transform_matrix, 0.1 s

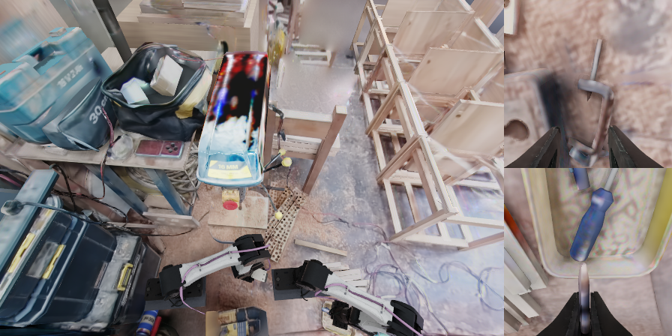R -117 -428 117, 8 9 -99, -94 35 -4, 6. L 99 -57 100, 10 -27 -96, -92 34 -19, 32. Camera -108 -44 1403, 55 -3 -83, -7 -100 0
right matrix: -0.341 -0.937 0.079 -0.117 -0.933 0.347 0.094 -0.428 -0.116 -0.042 -0.992 0.117; gripper: 0.006
left matrix: -0.375 -0.922 0.095 0.099 -0.902 0.340 -0.268 -0.057 0.215 -0.186 -0.959 0.100; gripper: 0.032

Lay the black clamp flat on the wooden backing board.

right matrix: -0.396 -0.916 -0.061 -0.154 -0.918 0.397 -0.005 -0.471 0.029 0.054 -0.998 0.124; gripper: 0.000
left matrix: -0.399 -0.909 0.125 0.097 -0.908 0.372 -0.193 -0.023 0.129 -0.190 -0.973 0.076; gripper: 0.031
